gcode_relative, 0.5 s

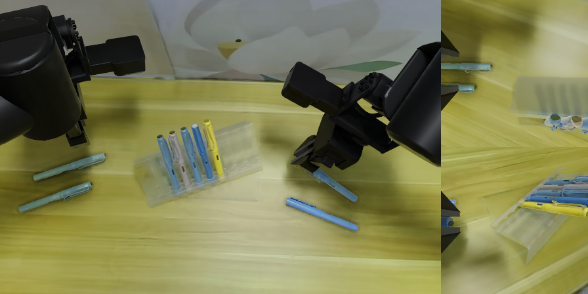R 339 -92 90, -14 41 -90, 90 -33 -29, 13. L 374 276 121, -26 2 -97, -91 -33 24, 33. Camera 157 44 839, 26 0 -97, 1 -100 0

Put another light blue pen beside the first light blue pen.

T1 G91 G1 X-18.4 Y-3.3 Z-57.9 A-4.8 B-0.8 C0.9 S0.0
T2 G91 G1 X0.0 Y0.0 Z0.0 A0.0 B0.0 C0.0 S33.1
